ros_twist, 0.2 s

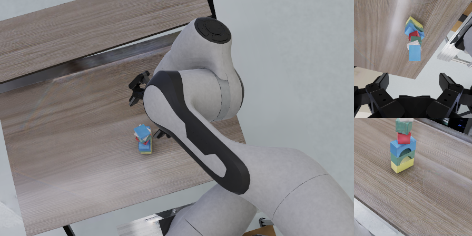R 280 42 268, -18 48 -86, -94 -35 0, 85. Camera 46 40 1364, 19 -6 -98, -29 -96 0

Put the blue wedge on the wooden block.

twist: {linear: {x: 0.002, y: -0.003, z: 0.001}, angular: {x: 0.00, y: 0.00, z: 0.00}}
gripper: {position: 0.085}
